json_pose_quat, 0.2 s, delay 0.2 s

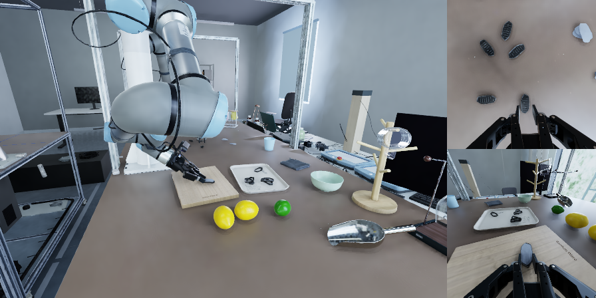R 228 -386 41, 78 -26 -58, -32 -95 0, 28. L 360 224 45, 0 0 -100, 96 -29 0, 33. Camera 49 -1247 464, 29 91 -31, 95 -31 0
{"right": {"position": [0.228, -0.386, 0.041], "rotation": [0.075, 0.876, -0.141, 0.454], "gripper": 0.028}, "left": {"position": [0.360, 0.224, 0.045], "rotation": [0.001, -0.803, -0.596, -0.001], "gripper": 0.033}}

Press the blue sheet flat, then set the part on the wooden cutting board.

{"right": {"position": [0.228, -0.385, 0.039], "rotation": [0.076, 0.876, -0.142, 0.454], "gripper": 0.042}, "left": {"gripper": 0.034}}
